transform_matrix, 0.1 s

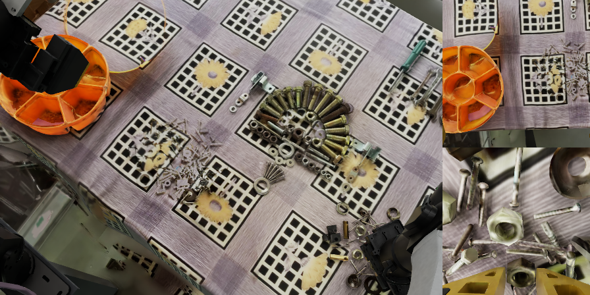R 379 -249 18, -2 1 -100, -49 -87 0, 18. L 269 272 311, 47 0 -88, -2 -100 -1, 94. Camera 154 -91 749, 29 23 -93, 61 -79 0
right matrix: 0.872 -0.489 -0.017 0.379 -0.489 -0.872 0.006 -0.249 -0.018 0.003 -1.000 0.018; gripper: 0.018
left matrix: 0.883 -0.019 0.469 0.269 -0.021 -1.000 0.000 0.272 0.469 -0.010 -0.883 0.311; gripper: 0.094

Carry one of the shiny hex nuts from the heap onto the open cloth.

right matrix: 0.872 -0.489 -0.004 0.381 -0.489 -0.872 0.006 -0.249 -0.006 -0.003 -1.000 0.023; gripper: 0.011
left matrix: 0.883 -0.018 0.469 0.269 -0.021 -1.000 0.001 0.272 0.469 -0.010 -0.883 0.311
